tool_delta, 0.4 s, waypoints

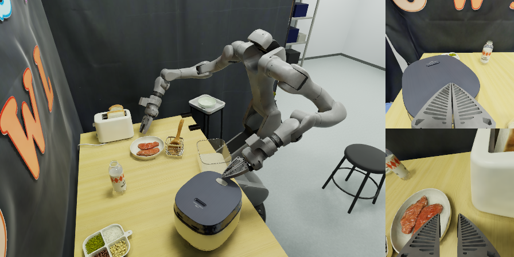R -322 884 1263, -35 73 -59, -61 30 73, 40. L 133 721 702, -82 50 -29, -34 0 94, 0. Camera 953, 0 56 83, 100 0 0

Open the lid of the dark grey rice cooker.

R503504504501499500499 L500500500500500500500
